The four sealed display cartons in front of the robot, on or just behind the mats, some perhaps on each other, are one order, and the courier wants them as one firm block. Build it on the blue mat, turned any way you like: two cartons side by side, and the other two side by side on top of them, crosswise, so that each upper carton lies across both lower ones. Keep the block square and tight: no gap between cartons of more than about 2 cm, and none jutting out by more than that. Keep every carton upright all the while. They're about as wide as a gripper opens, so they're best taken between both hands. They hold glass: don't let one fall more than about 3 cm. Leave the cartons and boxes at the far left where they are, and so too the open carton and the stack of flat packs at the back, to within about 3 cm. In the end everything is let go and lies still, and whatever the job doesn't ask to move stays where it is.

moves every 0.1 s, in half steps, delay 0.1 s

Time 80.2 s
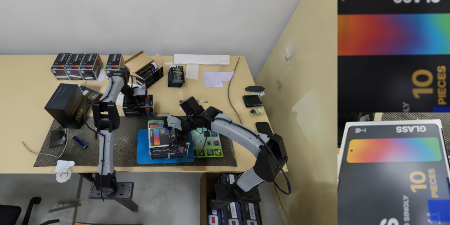C555 R501685343428569491491503600098 L459713413542591505507502400093

R510492503505504495500 L504434498514500498490
R510468503510504501500 L504420498518500498490
R508442503515504508500 L504422498518500498490
R506416501520504514500 L504422498516500496490
R502404502520502518500 L506424497516500496490
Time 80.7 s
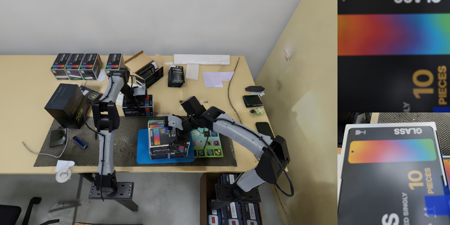C555 R502681343427569495492498600098 L458713414541591506508503400093

R498402502520500518500 L510426497515500494490
R513424506512502513500 L511426495515502494490
R530450510502504504500 L511426495515502494490
R553466520498514500500 L516402486513502494490
R567468520496520499500 L521388477511502495490
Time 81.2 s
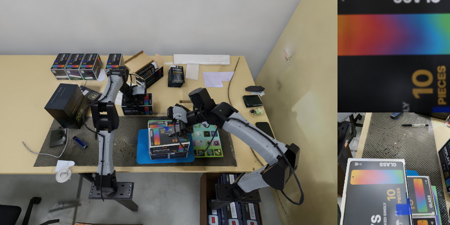C555 R504664347421560507497485599098 L457709414541591509508506400093

R551480506496514499500 L520412479505502495490
R549484504496514497500 L528416468503500496490
R549490508494516497500 L539420455
R559492517492522497500 L547416442
R565492518494524499500 L560416432
